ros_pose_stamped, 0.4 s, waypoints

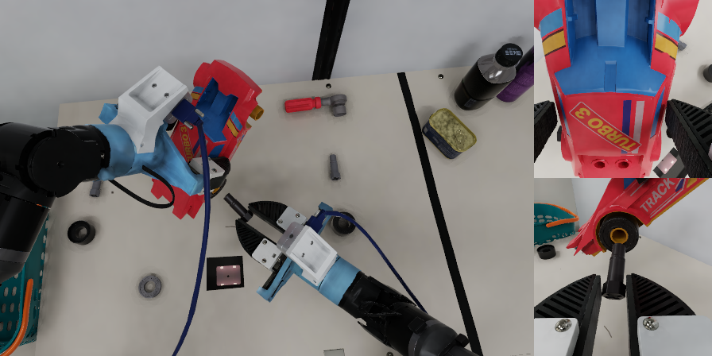R 309 -27 145, 68 70 -23, 72 -69 3, 21. L 409 41 228, 39 -44 -81, -73 -68 2, 93. Camera 169 -44 723, 33 -3 -94, -11 -99 -1
right_pose: {position: {x: 0.3088, y: -0.0271, z: 0.1453}, orientation: {x: -0.716, y: -0.318, z: -0.576, w: 0.234}}
right_gripper: {position: 0.0209}
left_pose: {position: {x: 0.4094, y: 0.0409, z: 0.2283}, orientation: {x: 0.873, y: -0.379, z: 0.279, w: 0.130}}
left_gripper: {position: 0.0933}

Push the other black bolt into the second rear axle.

right_pose: {position: {x: 0.3130, y: -0.0221, z: 0.1518}, orientation: {x: -0.711, y: -0.321, z: -0.579, w: 0.236}}
right_gripper: {position: 0.0060}
left_pose: {position: {x: 0.4094, y: 0.0409, z: 0.2282}, orientation: {x: 0.873, y: -0.378, z: 0.279, w: 0.130}}
left_gripper: {position: 0.0540}
